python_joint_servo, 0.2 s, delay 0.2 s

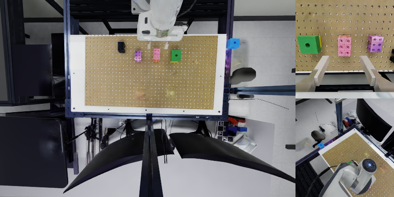R joints 20 -15 -12 -160 -6 144 59, 367 60 137, 0 0 -100, -1 -100 0, 79. Camera 624 13 694, 6 -1 -100, 0 100 -1
arm.servo_j([0.356, -0.270, -0.210, -2.796, -0.104, 2.520, 1.038])
arm.gripper.move(0.079)

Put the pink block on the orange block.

arm.servo_j([0.357, -0.269, -0.210, -2.799, -0.103, 2.523, 1.038])
arm.gripper.move(0.080)
